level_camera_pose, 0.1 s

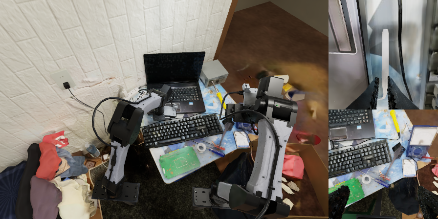R 299 588 351, 0 89 46, 100 3 -5, 94. L -21 880 513, -1 99 17, 3 17 -99, 15. Camera 898, 1 84 54, 100 -1 0
R575647338500589546600503495094 L495720378499599517503517401015

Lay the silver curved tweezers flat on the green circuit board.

L494721378499599516503516401015
